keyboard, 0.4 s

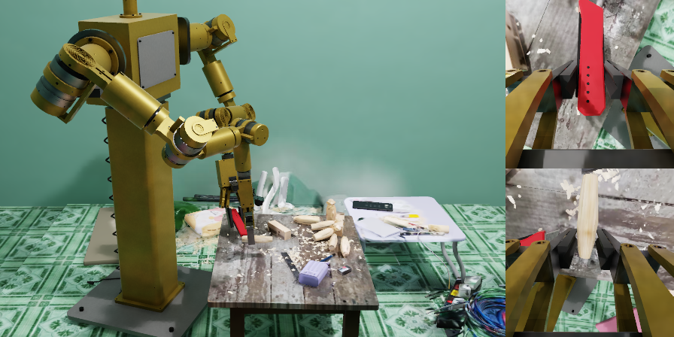R -5 843 1664, 9 99 9, 5 8 -100, 26. L -56 867 1822, 14 94 -32, -93 1 -38, 31. Camera 1207, 0 34 94, 100 0 0

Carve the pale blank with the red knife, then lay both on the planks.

R> d11 r14 s32 i10 q12 l4 x26 L> x31
